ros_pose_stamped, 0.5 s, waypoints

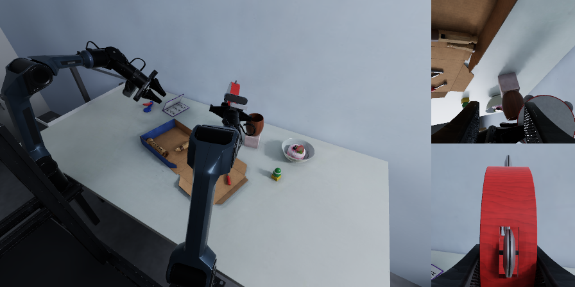R 567 -87 188, 88 48 -6, 45 -85 -26, 34. L 443 174 202, 33 -61 -72, 94 22 24, 35. Camera -109 -429 657, 63 39 -67, 52 -85 0
right_pose: {position: {x: 0.5669, y: -0.0871, z: 0.1877}, orientation: {x: -0.723, y: -0.085, z: -0.636, w: 0.256}}
right_gripper: {position: 0.0343}
left_pose: {position: {x: 0.4431, y: 0.1740, z: 0.2023}, orientation: {x: 0.609, y: 0.700, z: -0.131, w: 0.348}}
left_gripper: {position: 0.0352}

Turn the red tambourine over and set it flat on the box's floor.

right_pose: {position: {x: 0.5605, y: -0.0420, z: 0.1986}, orientation: {x: -0.646, y: -0.272, z: -0.696, w: 0.157}}
right_gripper: {position: 0.0222}
left_gripper: {position: 0.0357}
